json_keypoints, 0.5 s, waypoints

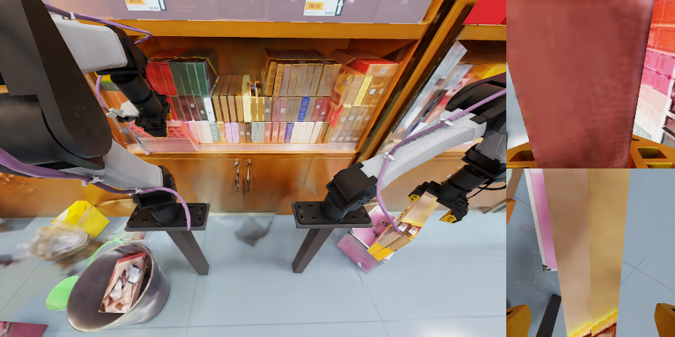R 65 -639 421, 0 -1 -100, -84 -55 0, 79. L 225 270 657, 41 1 -91, 91 1 41, 35. Camera -252 5 928, 73 -3 -69, -2 -100 1
{"right": {"points": [65.0, -638.2, 541.2, 106.7, -611.9, 421.1, 23.9, -666.2, 421.3]}, "left": {"points": [175.8, 269.0, 766.6, 249.8, 270.1, 668.2, 199.5, 269.5, 645.7]}}

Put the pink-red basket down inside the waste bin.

{"right": {"points": [64.6, -638.8, 597.2, 107.1, -611.7, 477.4, 23.5, -666.4, 477.0]}, "left": {"points": [98.9, 283.9, 761.4, 144.4, 283.0, 649.9, 125.4, 280.9, 644.0]}}
